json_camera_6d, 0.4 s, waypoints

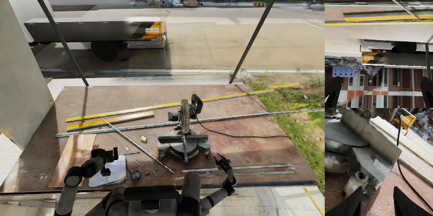R 413 365 1085, -41 -57 71, 75 -66 -10, 33. L -313 243 828, -4 -18 98, -100 9 -3, 89. Camera 1187, -1 -68 -73
{"right": {"position": [0.413, 0.365, 1.085], "rotation": [-0.526, -0.493, -0.693, 0.747, -0.657, -0.099], "gripper": 0.033}, "left": {"position": [-0.313, 0.243, 0.828], "rotation": [0.083, 0.980, 0.183, -0.996, 0.090, -0.029], "gripper": 0.089}}

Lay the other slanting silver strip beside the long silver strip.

{"right": {"position": [0.258, 0.341, 1.069], "rotation": [-0.495, -0.353, -0.794, 0.475, -0.875, 0.093], "gripper": 0.034}, "left": {"position": [-0.313, 0.243, 0.828], "rotation": [0.083, 0.980, 0.183, -0.996, 0.090, -0.029], "gripper": 0.089}}
